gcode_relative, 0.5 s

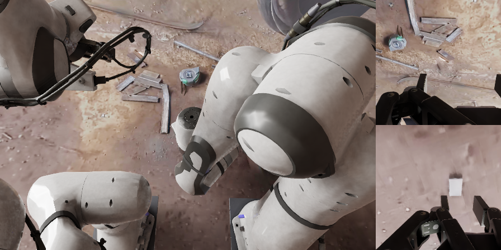R 197 6 59, 0 0 -100, -95 31 0, 40. L 343 269 443, 47 -1 -88, 3 100 0, 89. Camera -114 -2 969, 45 3 -89, 3 -100 -2

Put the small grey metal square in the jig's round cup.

T1 G91 G1 X-0.4 Y-2.0 Z-28.6 A0.0 B0.0 C0.0 S40.1
